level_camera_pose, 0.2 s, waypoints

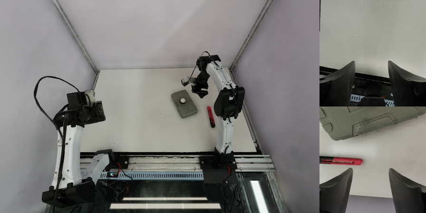R 241 730 528, -19 98 -7, -4 6 100, 62. L -342 647 315, -11 82 56, 98 0 21, 55. Camera 851, -2 86 51, 100 3 0
R560682382481598493496506600062 L415662329489582556598500521055

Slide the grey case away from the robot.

R556687383468594488464499593062
